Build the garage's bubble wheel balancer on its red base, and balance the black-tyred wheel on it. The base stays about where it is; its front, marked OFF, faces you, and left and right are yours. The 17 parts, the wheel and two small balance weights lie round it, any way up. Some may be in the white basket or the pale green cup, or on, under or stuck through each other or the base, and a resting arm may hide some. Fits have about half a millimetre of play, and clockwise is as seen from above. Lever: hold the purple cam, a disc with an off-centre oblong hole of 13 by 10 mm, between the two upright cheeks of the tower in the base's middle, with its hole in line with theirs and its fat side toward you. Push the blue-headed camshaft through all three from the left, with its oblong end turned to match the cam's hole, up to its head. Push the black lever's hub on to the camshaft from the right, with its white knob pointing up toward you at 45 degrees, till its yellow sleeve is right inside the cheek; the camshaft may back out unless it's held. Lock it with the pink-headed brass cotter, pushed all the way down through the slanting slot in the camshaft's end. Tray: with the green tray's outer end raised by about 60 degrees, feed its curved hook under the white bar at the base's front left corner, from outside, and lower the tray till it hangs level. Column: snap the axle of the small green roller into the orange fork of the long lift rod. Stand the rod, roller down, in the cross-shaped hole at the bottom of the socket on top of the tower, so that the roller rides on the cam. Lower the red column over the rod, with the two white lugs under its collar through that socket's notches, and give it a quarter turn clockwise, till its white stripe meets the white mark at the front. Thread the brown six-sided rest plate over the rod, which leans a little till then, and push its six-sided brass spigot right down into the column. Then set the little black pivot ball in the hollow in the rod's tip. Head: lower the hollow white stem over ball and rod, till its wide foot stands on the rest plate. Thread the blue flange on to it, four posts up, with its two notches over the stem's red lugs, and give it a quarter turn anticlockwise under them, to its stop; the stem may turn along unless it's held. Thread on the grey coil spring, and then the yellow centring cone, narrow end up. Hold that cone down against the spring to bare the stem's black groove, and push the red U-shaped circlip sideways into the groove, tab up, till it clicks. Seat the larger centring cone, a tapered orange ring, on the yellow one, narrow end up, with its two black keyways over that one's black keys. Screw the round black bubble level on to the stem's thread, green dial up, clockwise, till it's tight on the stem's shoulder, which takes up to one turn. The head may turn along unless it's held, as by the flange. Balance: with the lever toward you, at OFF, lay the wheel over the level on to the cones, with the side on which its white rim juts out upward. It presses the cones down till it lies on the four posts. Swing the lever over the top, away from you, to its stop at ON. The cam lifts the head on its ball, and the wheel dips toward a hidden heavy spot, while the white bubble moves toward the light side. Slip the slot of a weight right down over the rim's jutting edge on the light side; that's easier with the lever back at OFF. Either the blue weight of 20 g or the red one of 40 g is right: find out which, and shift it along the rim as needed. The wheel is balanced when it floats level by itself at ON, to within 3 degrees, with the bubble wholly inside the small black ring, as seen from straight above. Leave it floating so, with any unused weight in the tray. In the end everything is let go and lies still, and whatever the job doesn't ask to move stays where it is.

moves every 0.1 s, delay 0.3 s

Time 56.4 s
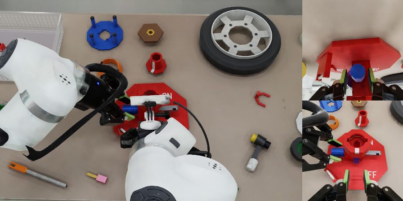C562 R497694332497571570600499505029e567596211 L484706348561579505494498600043e405582264

hold
hold
hold
hold
hold
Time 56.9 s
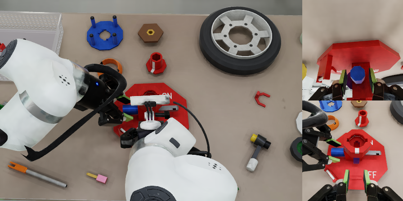C562 R497694332497571570600499505029e569595211 L484706348561579505494498600043e404582263

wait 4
R507494501499499500500 L497496500
R513488501497497500500 L493492499
R527476506494495499500 L485482496501501500495
R536469511491493499500 L479476493501502500495
R541464521490492499500 L478477482503510502500
R539466524490491498500 L479483473505517504500
R538465529490492498500 L493489465507520505500
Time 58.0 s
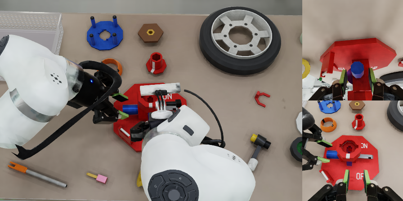C562 R509683337493577564599498513029e580590215 L477698346561579504498496600038e401581255

R536465530490492498500 L505490462508523505500
R535466532490491498500 L523494464508524506500
R534467532490492498500 L531495470508524506500
R532466533490492498500 L538497476509524505500
R530465534490492498500 L540499479509524505500
